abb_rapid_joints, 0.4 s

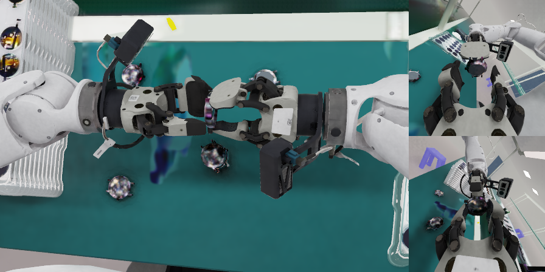R joints -16 -28 -15 -99 -81 -4 -53, 328 -67 250, 0 100 0, 72 0 70, 45. L joints 39 -48 -12 -96 -6 -38 -11, 327 -53 251, 0 -100 0, -70 0 72, 61. Camera 199 -178 859, 15 20 -97, 8 -98 -19
T_ROB_R: MoveAbsJ [-16.0,-27.9,-14.9,-98.6,-80.7,-3.7,-53.1], vmax, fine, tool0;
T_ROB_R: g_MoveTo 44.5;
T_ROB_L: MoveAbsJ [39.4,-48.1,-12.5,-95.6,-5.6,-37.9,-11.2], vmax, fine, tool0;
T_ROB_L: g_MoveTo 60.8;

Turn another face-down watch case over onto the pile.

T_ROB_R: MoveAbsJ [-13.9,-24.9,-15.4,-101.6,-82.8,-7.8,-48.2], vmax, fine, tool0;
T_ROB_R: g_MoveTo 0.0;
T_ROB_L: MoveAbsJ [41.8,-39.2,-13.7,-100.5,-5.3,-38.4,-7.5], vmax, fine, tool0;
T_ROB_L: g_MoveTo 66.2;
